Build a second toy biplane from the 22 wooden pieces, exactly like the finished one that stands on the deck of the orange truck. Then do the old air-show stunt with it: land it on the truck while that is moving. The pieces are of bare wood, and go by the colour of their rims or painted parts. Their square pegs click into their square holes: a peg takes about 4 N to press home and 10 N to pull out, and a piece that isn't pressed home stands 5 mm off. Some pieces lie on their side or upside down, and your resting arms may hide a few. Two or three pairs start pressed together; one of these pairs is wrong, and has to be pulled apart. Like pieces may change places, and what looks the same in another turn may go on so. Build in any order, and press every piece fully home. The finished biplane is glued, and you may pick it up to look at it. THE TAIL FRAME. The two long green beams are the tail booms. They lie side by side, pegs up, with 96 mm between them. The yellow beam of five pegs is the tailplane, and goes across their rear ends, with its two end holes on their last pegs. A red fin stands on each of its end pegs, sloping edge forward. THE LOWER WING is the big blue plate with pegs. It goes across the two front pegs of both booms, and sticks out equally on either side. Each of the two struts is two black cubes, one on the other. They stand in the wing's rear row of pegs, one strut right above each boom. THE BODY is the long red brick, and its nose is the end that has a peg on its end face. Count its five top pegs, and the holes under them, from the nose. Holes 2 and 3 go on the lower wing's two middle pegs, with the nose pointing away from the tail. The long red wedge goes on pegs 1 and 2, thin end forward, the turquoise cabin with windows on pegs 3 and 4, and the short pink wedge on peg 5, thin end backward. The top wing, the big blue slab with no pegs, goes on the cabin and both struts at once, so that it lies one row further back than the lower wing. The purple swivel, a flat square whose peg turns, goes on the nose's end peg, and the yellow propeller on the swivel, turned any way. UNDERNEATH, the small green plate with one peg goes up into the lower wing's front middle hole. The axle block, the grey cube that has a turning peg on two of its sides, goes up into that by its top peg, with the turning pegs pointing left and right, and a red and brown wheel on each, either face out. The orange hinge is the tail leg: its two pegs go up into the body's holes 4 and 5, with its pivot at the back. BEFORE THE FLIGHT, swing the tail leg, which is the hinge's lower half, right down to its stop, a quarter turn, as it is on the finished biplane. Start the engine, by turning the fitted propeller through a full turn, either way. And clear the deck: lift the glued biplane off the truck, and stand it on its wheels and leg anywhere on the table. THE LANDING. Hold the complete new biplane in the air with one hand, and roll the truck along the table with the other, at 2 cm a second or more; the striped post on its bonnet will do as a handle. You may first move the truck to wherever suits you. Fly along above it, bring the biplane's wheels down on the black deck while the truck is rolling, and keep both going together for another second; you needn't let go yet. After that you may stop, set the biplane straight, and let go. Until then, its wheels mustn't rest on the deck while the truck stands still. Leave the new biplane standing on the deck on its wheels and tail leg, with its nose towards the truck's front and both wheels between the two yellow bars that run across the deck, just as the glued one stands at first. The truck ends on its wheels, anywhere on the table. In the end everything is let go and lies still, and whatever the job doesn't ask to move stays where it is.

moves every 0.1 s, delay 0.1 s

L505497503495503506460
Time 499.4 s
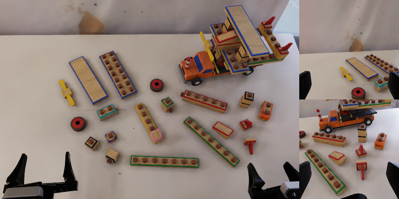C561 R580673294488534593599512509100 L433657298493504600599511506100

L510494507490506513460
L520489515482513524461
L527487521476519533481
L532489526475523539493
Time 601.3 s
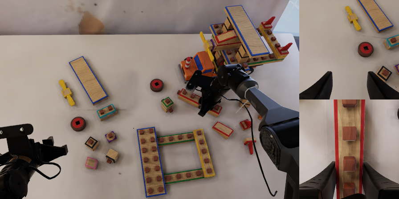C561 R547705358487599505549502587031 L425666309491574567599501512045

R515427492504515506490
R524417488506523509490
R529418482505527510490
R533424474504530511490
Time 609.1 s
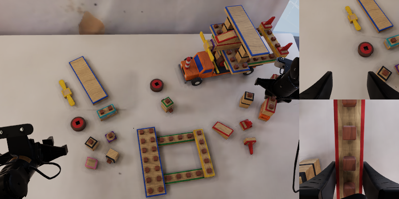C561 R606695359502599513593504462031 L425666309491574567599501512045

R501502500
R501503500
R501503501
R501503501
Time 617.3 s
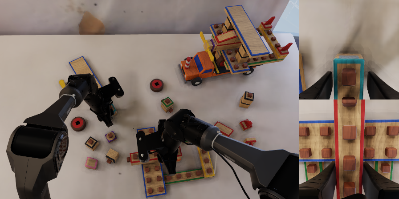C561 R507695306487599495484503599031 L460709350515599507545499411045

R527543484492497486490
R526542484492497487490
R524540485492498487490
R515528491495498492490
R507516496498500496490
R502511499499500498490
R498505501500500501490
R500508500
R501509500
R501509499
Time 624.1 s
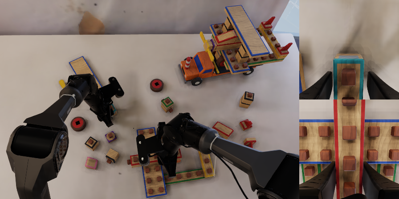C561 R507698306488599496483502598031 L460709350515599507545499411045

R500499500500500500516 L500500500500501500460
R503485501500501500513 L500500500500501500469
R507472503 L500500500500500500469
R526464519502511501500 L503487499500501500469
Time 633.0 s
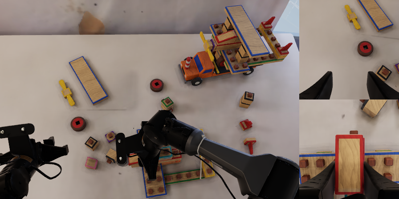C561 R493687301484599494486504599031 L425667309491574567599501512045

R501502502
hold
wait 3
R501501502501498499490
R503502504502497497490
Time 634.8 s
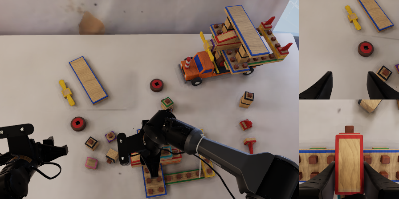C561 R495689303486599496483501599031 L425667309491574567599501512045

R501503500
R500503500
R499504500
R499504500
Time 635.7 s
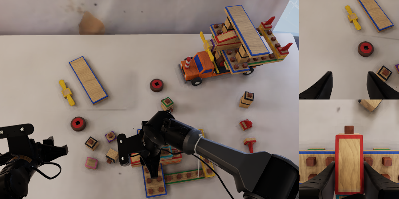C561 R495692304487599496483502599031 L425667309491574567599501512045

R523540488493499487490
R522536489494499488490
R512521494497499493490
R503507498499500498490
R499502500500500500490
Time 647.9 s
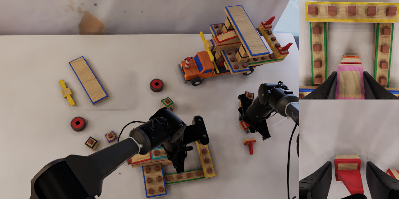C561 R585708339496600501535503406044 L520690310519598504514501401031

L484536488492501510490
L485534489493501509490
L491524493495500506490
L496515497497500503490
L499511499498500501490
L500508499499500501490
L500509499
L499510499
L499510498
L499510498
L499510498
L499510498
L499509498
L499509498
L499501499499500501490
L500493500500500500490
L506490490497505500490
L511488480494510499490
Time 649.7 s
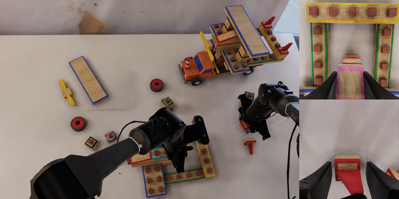C561 R585708339496600501535503406044 L520690310519598504514502401031

L510489482495509499490
L508493487496507499490
L503497496499502500490
L499499502500498501490
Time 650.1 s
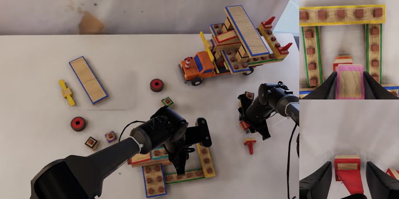C561 R585708339496600501535503406044 L521688307519598499508498400031

L498500504500497501490
L498501504501497501490
L499501502
hold
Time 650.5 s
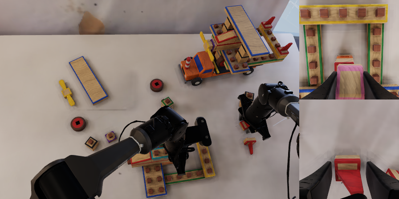C561 R585708339496600501535503406044 L521688308518598500511498401031

hold
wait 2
L498501501500499501490
L496502503500498501490
L496503503
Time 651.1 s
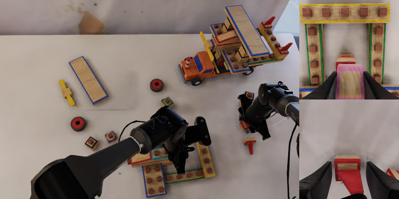C561 R585708339496600501535503406044 L521688308518598501511499401031

L496504503500498501490
L498504503
L499504502
L499502501
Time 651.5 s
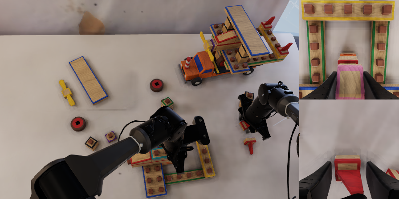C561 R585708339496600501535503406044 L520689309517599501513499401031

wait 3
L499502501
L500503501
L500503500
L500503500
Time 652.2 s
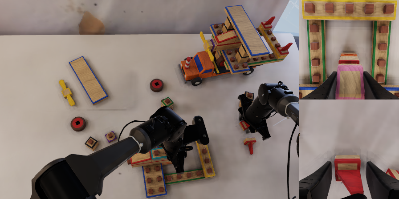C561 R585708339496600501535503406044 L519690309517599502514499401031

L501503500
L501503501
L501504501
L501505500
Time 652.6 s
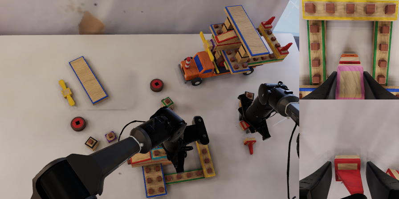C561 R585708339496600501535503406044 L520691310517599502514499401031

L498511497498500502490
L494516495497500503490
L489523492496501506490
L485530489494501509490
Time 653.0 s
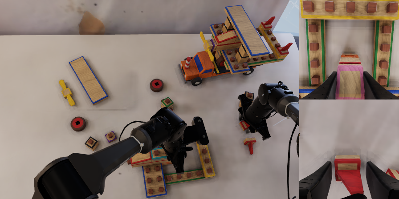C561 R585708339496600501535503406044 L520692310517599502514499401031

L485528489494501509490
L486525489494501508490
L492516493496501505490
L498506497498501502490
L500502498499500500490
L502498500500500499490
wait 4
R500500500500500501460 L500499500500500500516
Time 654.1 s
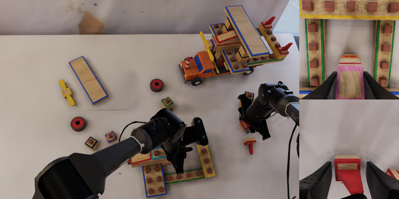C561 R585708339496600501535503406044 L519693310517599502514499401031

R500500500500500501460 L500498500500500500516
R498488499500498500470 L497485500500500500513
R495476498500497500470 L494472501
R476470488500482500470 L477458512502493498500
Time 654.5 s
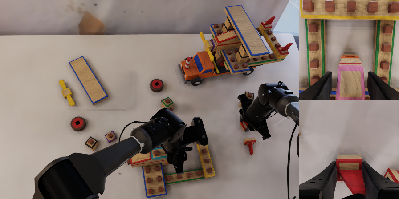C561 R584707339496600501536503407031 L519692310517599502514499401046

R458468477500468499490 L462449524505487497500
R446473466500456499490 L444456532506480497500
R444480457499452498490 L433468533505477499500
R449484451499451498490 L425483528502475501500
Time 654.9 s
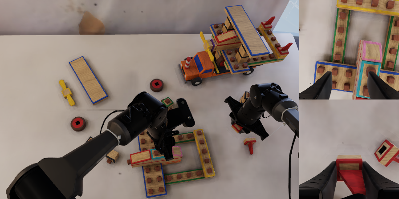C561 R571698332496600501565504424031 L507678318520598509530503405046

R454486449499451498490 L421494522500474503500
R461487447500450498490 L420505514497473505500
R466488446500450498490 L420512508495473506500
R472495449500455498490 L422520499492473506500
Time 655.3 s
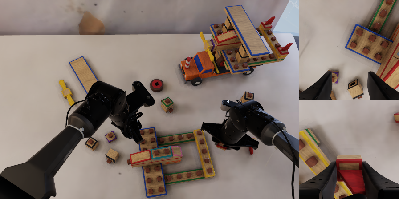C561 R555693315497600499596503471031 L481676326513598514557504418046

R477502453500460498490 L423525492490474506500
R484509467500474498490 L435531486489477506500
R489512481501486499490 L445534484489481505500
R493507495502494500490 L466530488492488504500
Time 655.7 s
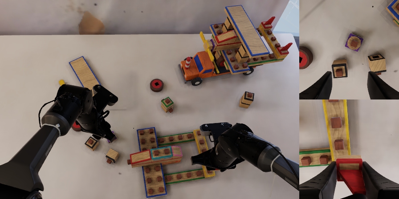C561 R548695299499600496599501511031 L456685323503600505578500438046

R496503500502497500490 L481527493495494502500
R499500502 L493516498498497501500
R500500501 L498508499
L499503500
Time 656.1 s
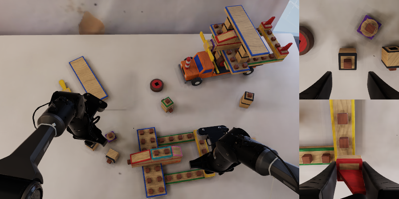C561 R547696298499600497599501514031 L450693320501600499583499444046

hold
hold
hold
hold
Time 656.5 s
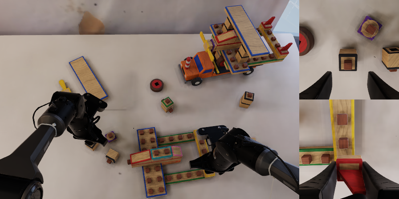C561 R547696298500600497599501514031 L450693321501600499583499444046

hold
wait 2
R498501497 L499511501
R496503494500499501490 L499523502
R496503495 L499530502
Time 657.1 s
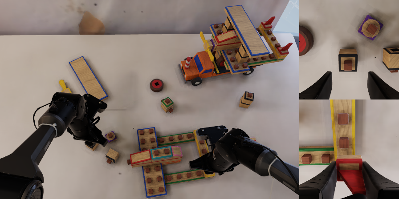C561 R546696298500600497599501515031 L450695320501600499583499445046

R497503497500499502490 L499531502
R497502499 L500525502
R498502499 L500519502
R498501499 L501512502
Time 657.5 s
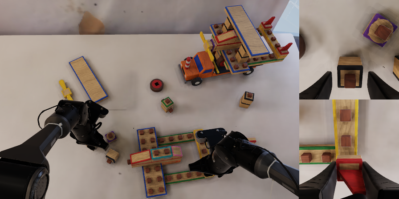C561 R546697297499600498599501516031 L449705320500600498584499445046

R498500499 L501508502
R498499499 L501504501
R498499499
R498501499
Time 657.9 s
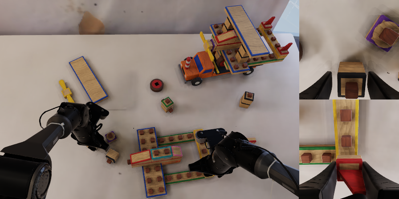C561 R546698297499600498599501516031 L449708321500600499584499446046

R499502500
R499502500
R500503500
R500503500
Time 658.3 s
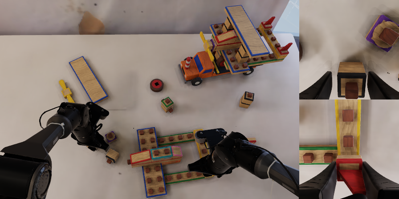C561 R545698297498600498599502516031 L449708321500600499584499445046

R500504501
R499505500
R499506500
R502509498499500499490
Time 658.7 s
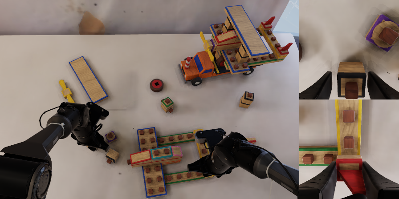C561 R545699297498600498599502516031 L449708321500600499583499445046

R504511496498500498490
R506513493496500497490
R509516490495500496490
R509514490495500496490
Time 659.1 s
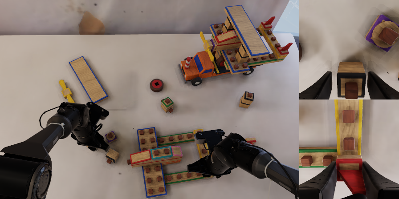C561 R545700297498600498599502516031 L449708321500600499583499445046

R508512490495500496490
R505508494497500497490
R503504497499500499490
R501502499
R500500501500500500490
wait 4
R500500500500500500516 L500500500501500500460
R500499500500500500516 L500500500501500500460
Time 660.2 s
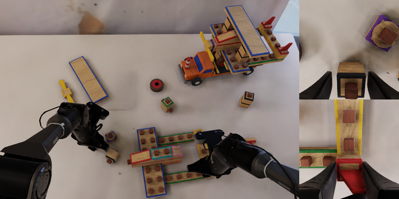C561 R545700297498600498599502516032 L449708321500600499583499445038

R500485501501500500513 L501486501501500500469
R501471502 L503473503502501500470
R515459522514504504500 L514452509509505498470
R531454539527508506500 L525436515515508497490
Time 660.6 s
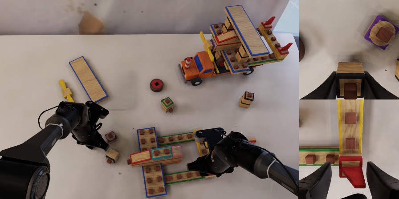C561 R545694298496600501599504516045 L450702322501600502583500444031

R550459551538510506500 L538430513519512496490
R560465555544511505500 L545429509520515495490
R569478544545509503500 L550433499519517494490
R573486533546506500500 L551435493517518494490
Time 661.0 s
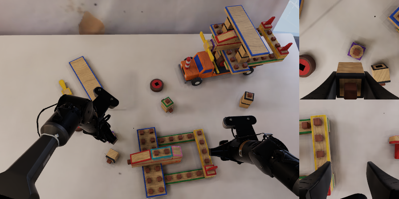C561 R561684312492592539600505508045 L462683326508598520575508434031

R563509505538502498500 L556443482514520494490
R549528482529498497500 L559450475511522495490
R526535478517497498500 L561470465504524498490
R511532486510497499500 L560486459499525501490
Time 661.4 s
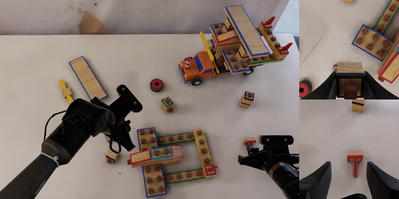C561 R582691312494572570600502506045 L482667320520593530558514420031

R505516501507499499500 L554510454494524506490
R504508508505501500500 L548529454490523511490
R503501508503501500500 L537545455487521515490
R503499506 L528553456486518518490
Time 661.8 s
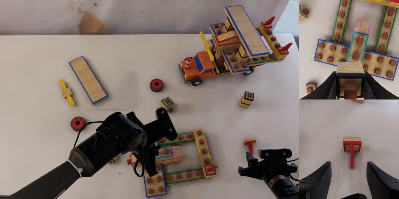C561 R583698310493568573600501508045 L500671304521596516532509406031

R503499503 L517553463488514517490
R502498502 L509552470490512516490
R502497502 L502541483494507511490
R501498502 L498531492497504506490
